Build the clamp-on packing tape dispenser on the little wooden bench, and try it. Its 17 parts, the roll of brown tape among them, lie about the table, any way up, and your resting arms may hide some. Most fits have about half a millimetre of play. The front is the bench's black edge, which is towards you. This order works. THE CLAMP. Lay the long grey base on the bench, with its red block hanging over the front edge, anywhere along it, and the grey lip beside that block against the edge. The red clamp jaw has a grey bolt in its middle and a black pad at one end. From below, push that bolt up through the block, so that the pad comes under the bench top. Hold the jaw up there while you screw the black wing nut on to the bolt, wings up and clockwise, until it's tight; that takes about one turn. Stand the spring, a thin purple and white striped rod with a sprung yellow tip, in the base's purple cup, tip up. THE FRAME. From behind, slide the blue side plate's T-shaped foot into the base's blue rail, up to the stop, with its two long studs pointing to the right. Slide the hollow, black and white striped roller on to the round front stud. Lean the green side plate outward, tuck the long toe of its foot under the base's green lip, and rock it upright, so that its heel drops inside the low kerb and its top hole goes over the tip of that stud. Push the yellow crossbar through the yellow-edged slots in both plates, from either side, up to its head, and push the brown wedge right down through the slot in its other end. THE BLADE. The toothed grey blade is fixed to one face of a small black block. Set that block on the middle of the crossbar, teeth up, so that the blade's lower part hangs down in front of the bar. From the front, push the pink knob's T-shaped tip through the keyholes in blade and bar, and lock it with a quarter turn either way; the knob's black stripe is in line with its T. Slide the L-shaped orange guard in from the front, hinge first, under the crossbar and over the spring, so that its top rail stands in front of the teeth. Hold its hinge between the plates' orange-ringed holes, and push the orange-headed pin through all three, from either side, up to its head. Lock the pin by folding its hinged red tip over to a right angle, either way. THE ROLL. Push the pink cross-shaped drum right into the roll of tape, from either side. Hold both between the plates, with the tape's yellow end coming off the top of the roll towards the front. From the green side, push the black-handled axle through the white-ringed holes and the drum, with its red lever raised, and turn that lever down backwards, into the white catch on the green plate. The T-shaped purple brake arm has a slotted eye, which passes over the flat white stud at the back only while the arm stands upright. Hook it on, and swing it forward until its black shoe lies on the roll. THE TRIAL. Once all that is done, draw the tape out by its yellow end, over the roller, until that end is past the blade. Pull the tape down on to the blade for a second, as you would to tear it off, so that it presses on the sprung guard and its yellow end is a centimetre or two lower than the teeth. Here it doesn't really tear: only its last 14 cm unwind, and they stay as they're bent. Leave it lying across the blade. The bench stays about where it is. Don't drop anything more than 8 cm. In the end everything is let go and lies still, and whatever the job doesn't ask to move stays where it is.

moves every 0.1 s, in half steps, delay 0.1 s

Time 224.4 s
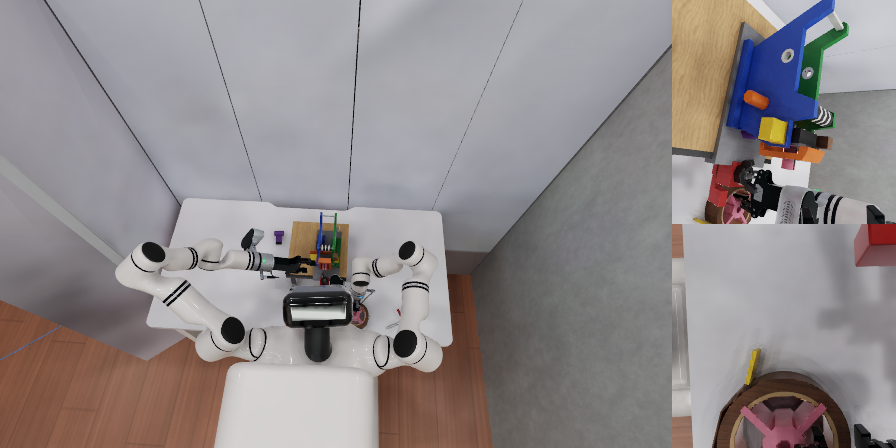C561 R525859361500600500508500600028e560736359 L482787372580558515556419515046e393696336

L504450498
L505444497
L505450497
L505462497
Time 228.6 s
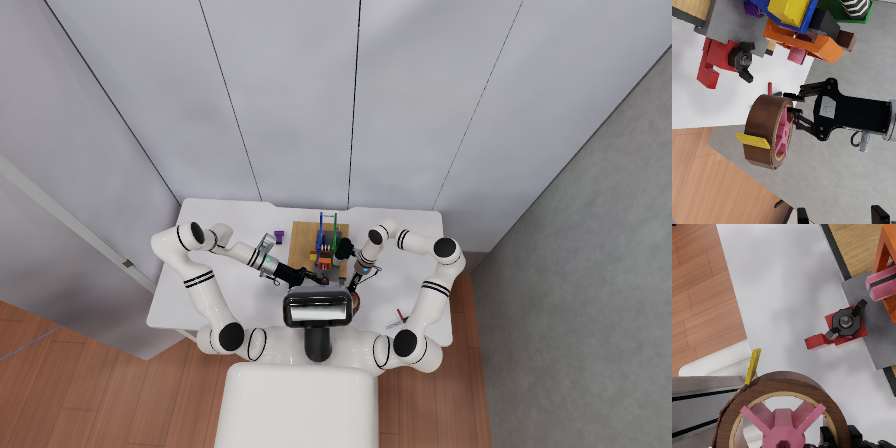C561 R515816362467591473537538585014e578720353 L488783352584547473554423535053e412697352

R475426508469532521490
R478438508476526519490
R485456506482520516490
R489466504485516511490
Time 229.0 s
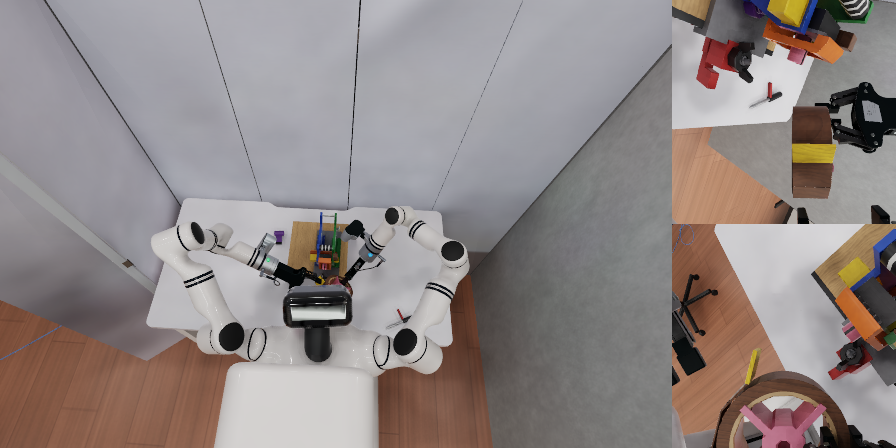C561 R511803364449579466545558568014e582722351 L488783352584547473554423535053e413697352

R494484500491508505490
R497494500
R497498497
R497498495
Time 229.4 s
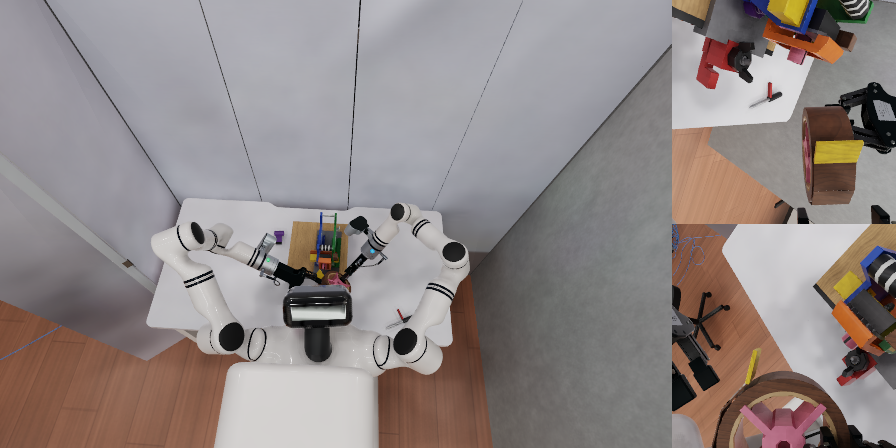C561 R510801365446577466547561564014e582722351 L488783352584547473554423535053e413697352

R497498495
R497498495
hold
hold
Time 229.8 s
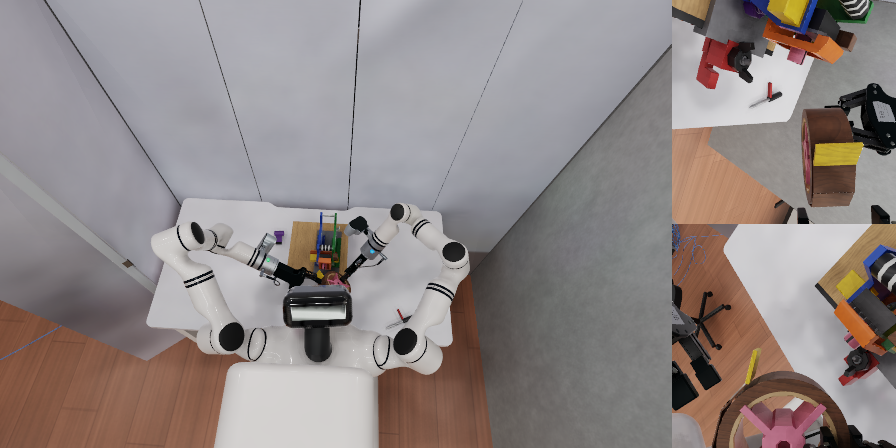C561 R510801364446577465546562564014e582723351 L488783352584547473554423535053e413698353

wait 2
L509506502
L520514504498502499500
L530520502
L533524499
L527520496
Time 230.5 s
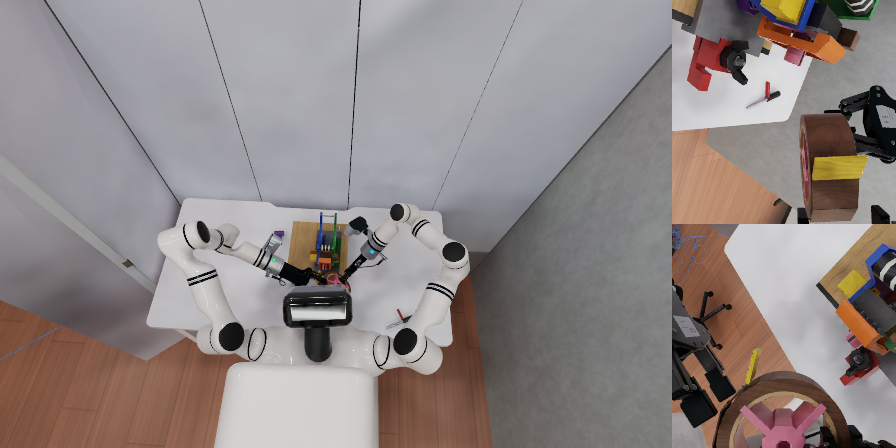C561 R510801364446577465546562564014e582723351 L494786352584546472553423534053e415700355

L521516491
L514510493
L509508495
L504504498
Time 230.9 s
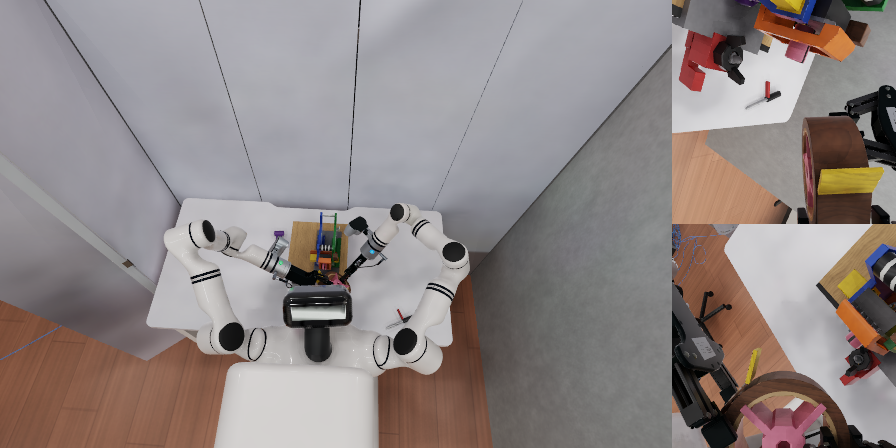C561 R510801364446577465546562564014e582723351 L497789351584546472553423534053e417702357

hold
hold
hold
L499502502499500502460
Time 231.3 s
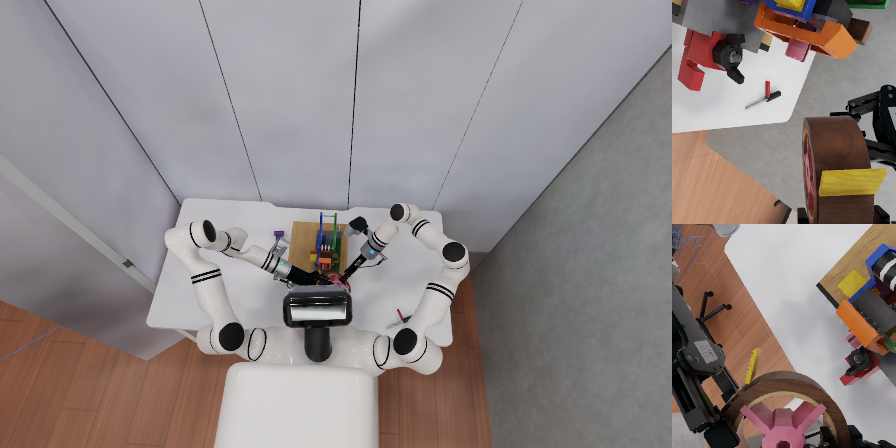C561 R510801364446577465546562564014e582723351 L498789351584546472553423534053e417702357

L499502502499500502460
L499500502500502500460
L500500500500500500461
L500500500500500500461
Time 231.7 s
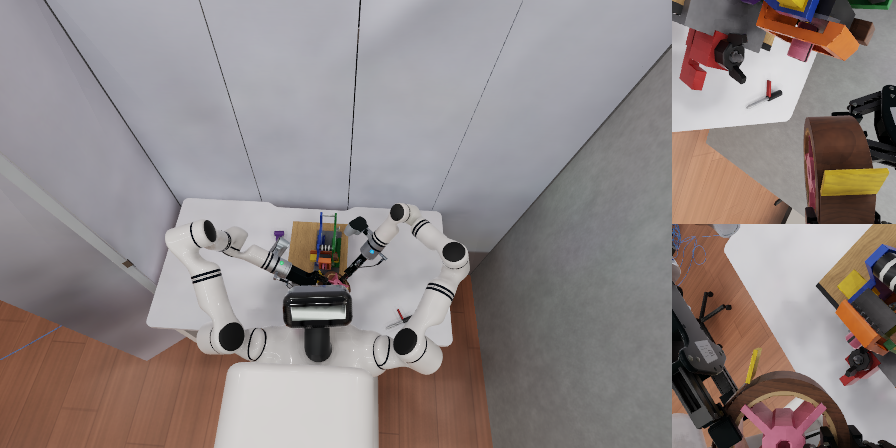C561 R510801364446577465546561564014e582723351 L497789351584546472554423535040e418702357

L500500500500500500461
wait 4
R500500500500500500516
R500500500500500500516
R502500501500500500512
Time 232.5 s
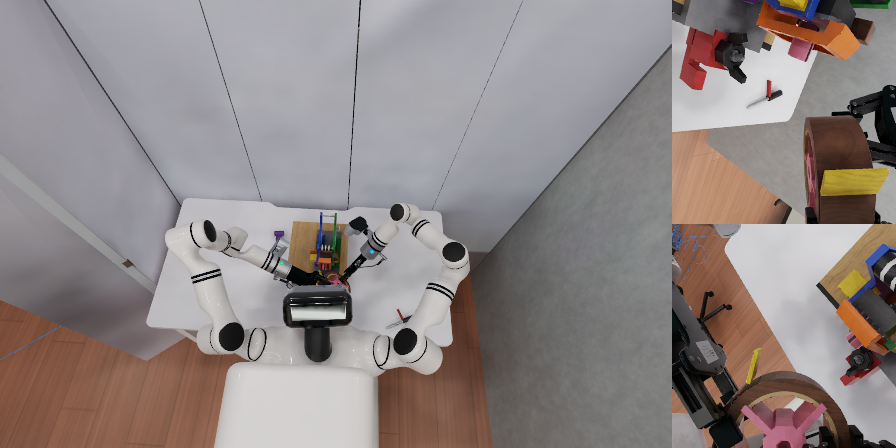C561 R509800364446576465546562564027e582723351 L497789351584546471554423535040e418702357

hold
hold
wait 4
R512482507
R524466515
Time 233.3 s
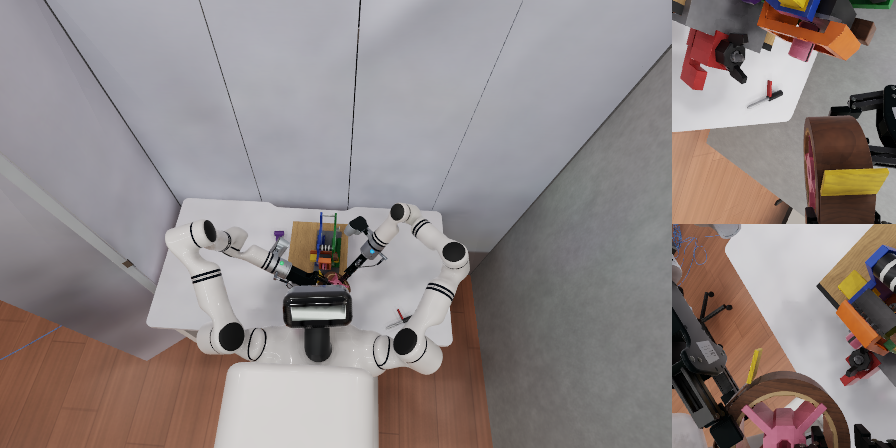C561 R511800364446577464546562564028e583721350 L497789351584546472554423535040e418702357

R540450533504508501500
R552444544506514502500
R553494552512532505500
R547548553518546507500
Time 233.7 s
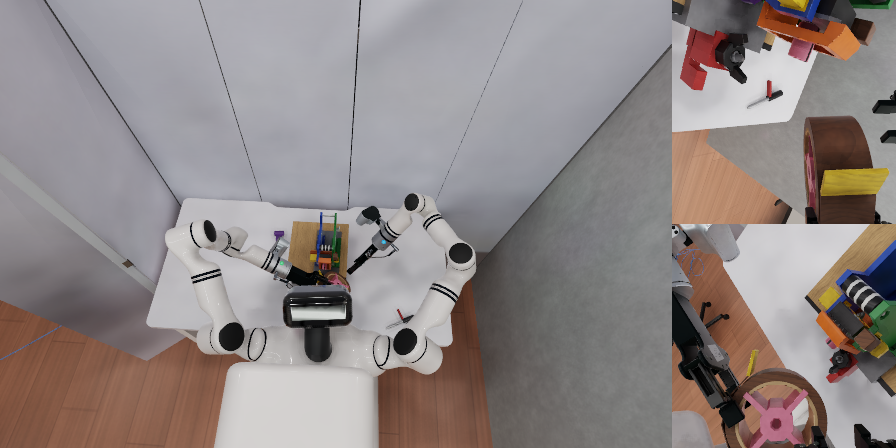C561 R520794374439577479554559560028e590719345 L497789351584546472554423535040e418701356

R546564539513544506500 L511484509496492499490
R540556533512538505500 L523468516493484499490
R526542522510528503500 L535448530488474498490
R520528514507522504500 L542436543484466500490
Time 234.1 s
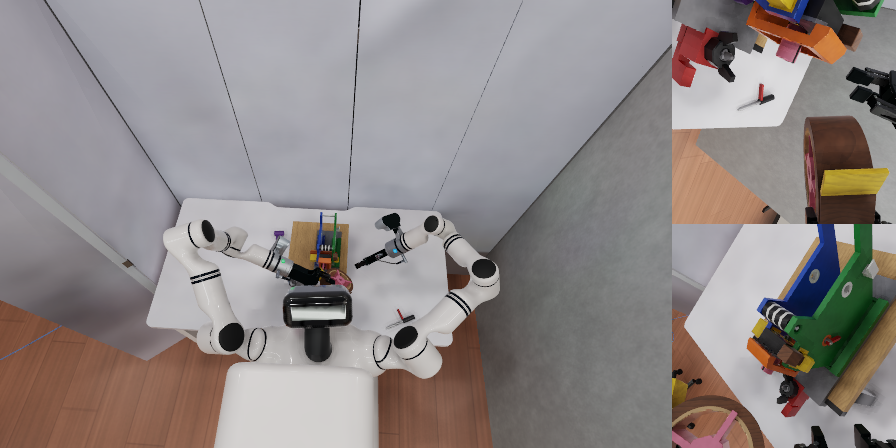C561 R527805380435576501565556551028e600721336 L503782356588544481547426549040e417697353

R511512509503512503500 L545422561481460497490
R504504501 L548412574480454496490
L542416587478452498490
L536420590478452498490
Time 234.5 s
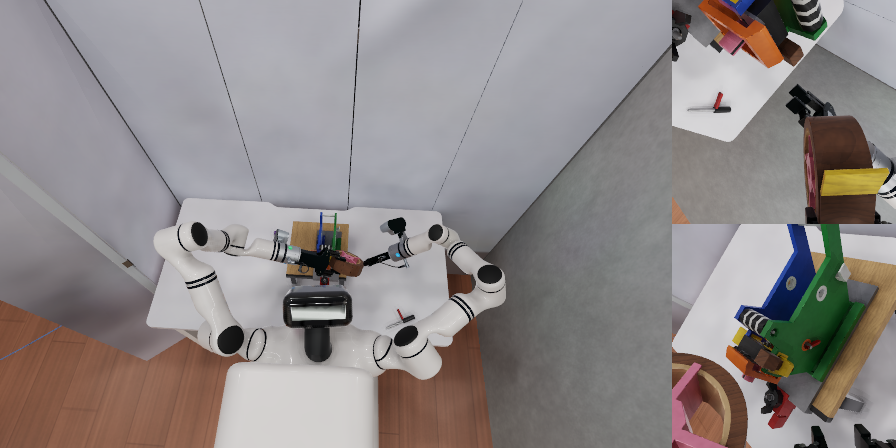C561 R528806381434575504567556549028e602722334 L511767370591541502528435571040e418688347

L528428597478448498490
L524432599476448498490
L515444604474444499490
L511450608476442498490
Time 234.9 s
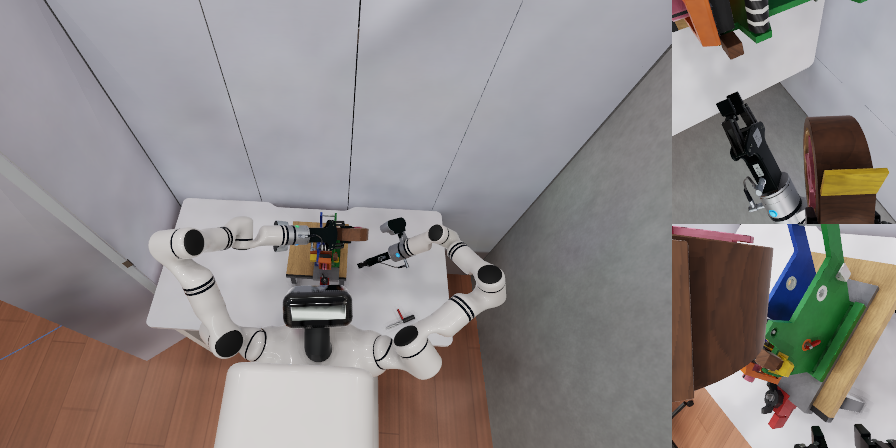C561 R528806381434575504567556549028e602722334 L515753395583544534489454588040e422679339

L497464607470438498490
L489478603467436499490
L478494591467432501490
L470508579465430502490
